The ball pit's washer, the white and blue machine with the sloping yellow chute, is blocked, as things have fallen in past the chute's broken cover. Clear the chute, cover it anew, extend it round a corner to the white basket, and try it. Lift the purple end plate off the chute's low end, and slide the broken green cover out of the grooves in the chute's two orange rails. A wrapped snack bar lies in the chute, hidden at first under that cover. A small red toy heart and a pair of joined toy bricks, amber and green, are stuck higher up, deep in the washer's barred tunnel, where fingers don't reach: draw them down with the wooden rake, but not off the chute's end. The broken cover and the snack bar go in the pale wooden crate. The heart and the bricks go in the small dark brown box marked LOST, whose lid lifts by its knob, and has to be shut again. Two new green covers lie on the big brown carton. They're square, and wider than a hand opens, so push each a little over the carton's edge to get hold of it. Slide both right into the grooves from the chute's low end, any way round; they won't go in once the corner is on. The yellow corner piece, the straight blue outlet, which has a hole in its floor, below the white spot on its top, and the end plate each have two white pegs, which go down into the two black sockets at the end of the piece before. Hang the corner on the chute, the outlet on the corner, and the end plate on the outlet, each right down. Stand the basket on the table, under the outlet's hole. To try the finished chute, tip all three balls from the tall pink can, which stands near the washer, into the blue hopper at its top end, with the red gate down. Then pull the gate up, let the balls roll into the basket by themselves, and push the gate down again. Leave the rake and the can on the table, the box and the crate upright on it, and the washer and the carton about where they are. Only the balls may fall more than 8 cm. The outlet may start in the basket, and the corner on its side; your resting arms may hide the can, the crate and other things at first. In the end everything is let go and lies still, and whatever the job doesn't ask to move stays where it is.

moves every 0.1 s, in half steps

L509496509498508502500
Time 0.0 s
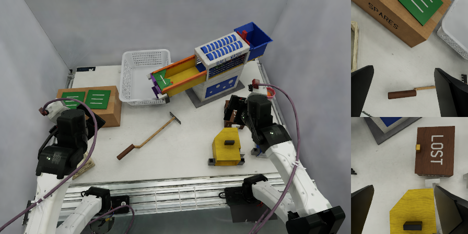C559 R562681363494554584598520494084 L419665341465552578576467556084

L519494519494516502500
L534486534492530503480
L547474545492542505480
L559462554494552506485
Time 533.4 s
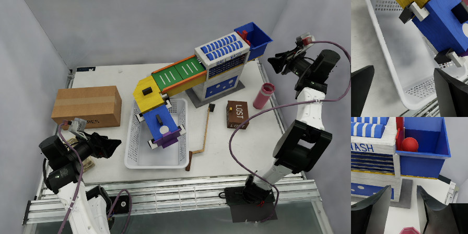C559 R598651413449506586585491551036 L439681334555526579579452461083

R433464602486500501500
R434444598494506500500
R432434594502514502500
R430430592506518504500
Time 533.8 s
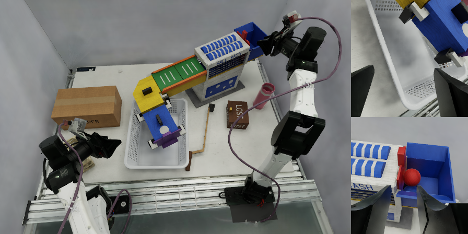C559 R587642428448506585585490552036 L439681334555526579579452461083

R443454577503518508500
R460474562501518508500
R477494545499516508500
R486496537502516506500
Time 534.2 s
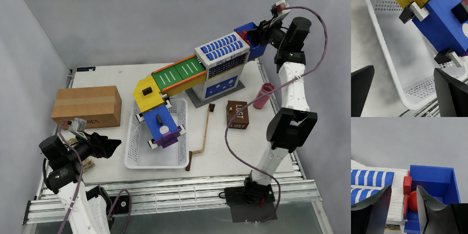C559 R579638436452504588587492548036 L439681334555526579579452461083

R488488533504512504500
R488480527508510503500
R483480523508506503500
R485486521508504501500
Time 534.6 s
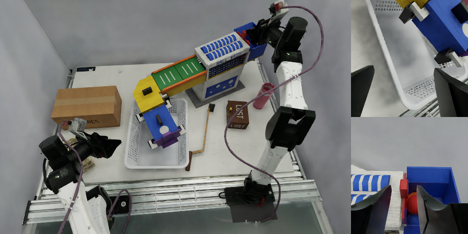C559 R579639438455503589589494545036 L439681334555526579579452461083

R485494521508504501500
R485500523508504501500
R485502521506504500500
R487504517
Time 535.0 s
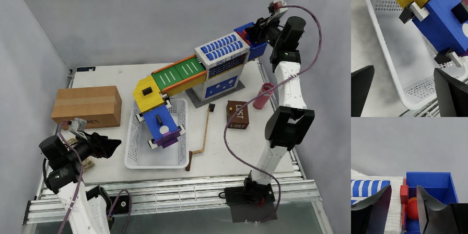C559 R578637439456500590590493544036 L439681334555526579579452461083

R491510515
R493514516
R493514516
R493514516
R493514514
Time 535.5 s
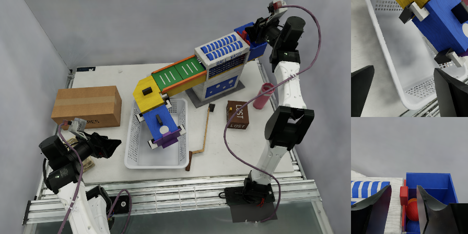C559 R578637440456500590590493544036 L439681334555526579579452461083

R491512513
R491510513
R491510511
R491510511
R491510511
R491510513
R491510513
R491510511
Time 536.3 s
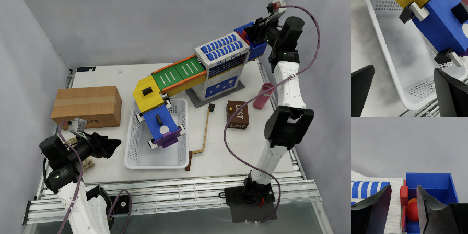C559 R577638440457500590590493543036 L439681334555526579579452461083

R493508510
R496506508
R496504508
R494506508
R494506508
R494506508
R494506508
R494506508
R494506508
R496506508
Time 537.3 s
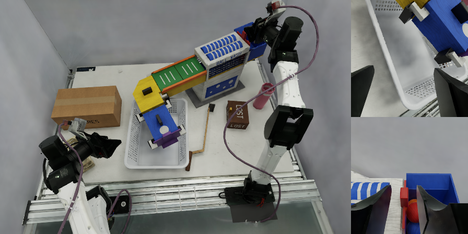C559 R577638441457500590590493543036 L439681334555526579579452461083

R498506506
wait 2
R500496500
hold
R498510504
R495520510
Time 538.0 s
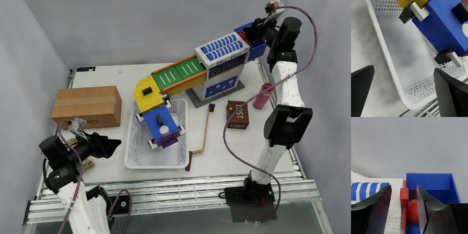C559 R576639442457500590590493543036 L439681334555526579579452461083

R495522510
R495526512
R495524512
R497520510
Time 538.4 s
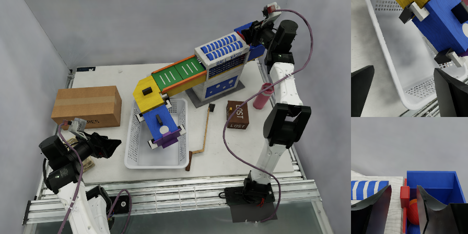C559 R576643443457500590590493543036 L439681334555526579579452461083

R497518510
R496516508
R497516508
R498514506
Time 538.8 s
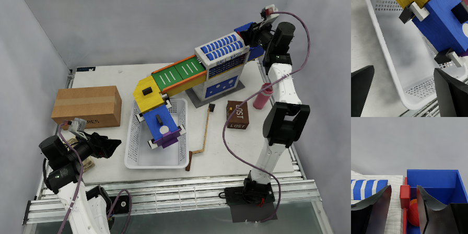C559 R575645444457500590590493543036 L439681334555526579579452461083

R497514508
R497514508
R498510506
R498508504
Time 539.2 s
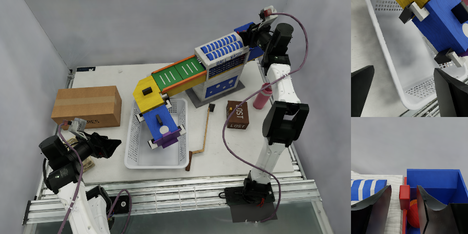C559 R575647445457500590590493543036 L439681334555526579579452461083

R498506502
hold
R500504500
R500504500
R500504500
R500504500
R500504500
R500504500
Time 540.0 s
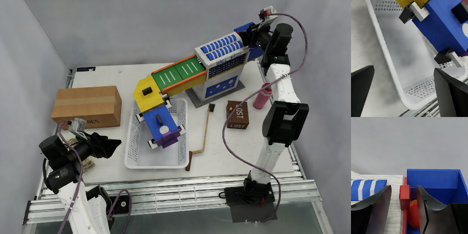C559 R575647445457500590590493543036 L439681334555526579579452461083

hold
hold
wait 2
R500500500500500500494
R500500500500500500494
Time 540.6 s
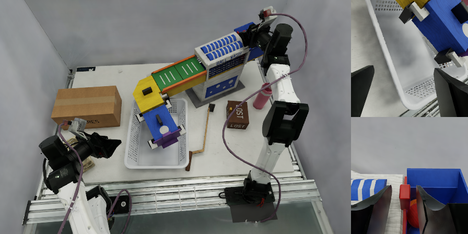C559 R575648445457500590590493543032 L439681334555526579579452461083

R500500500500500500488
R500500500500500500488
R500500500500500500488
R500500500500500500488
